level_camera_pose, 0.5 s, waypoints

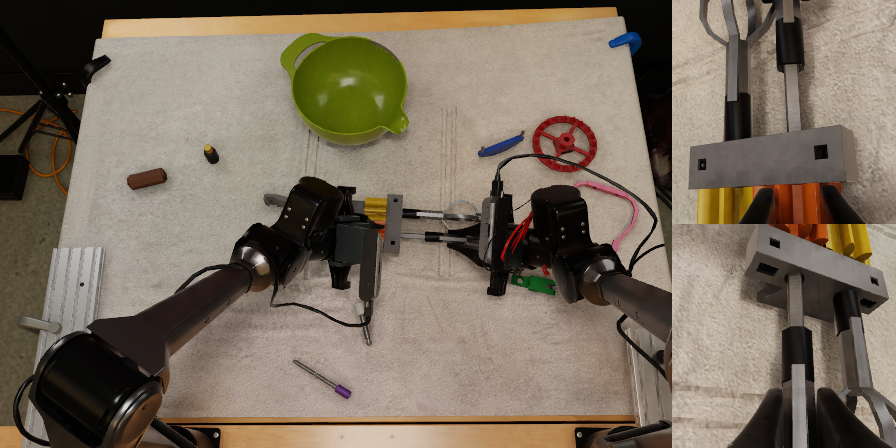R 121 928 340, -77 55 34, 8 -45 89, 14. L -4 913 344, 60 73 32, -9 46 -89, 18. Camera 968, -6 93 37, 100 7 0
R530732335423555534508455589014 L499728336560573532491546411018

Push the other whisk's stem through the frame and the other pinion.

R526731335422554533507455589000 L501728335562572531491546412000
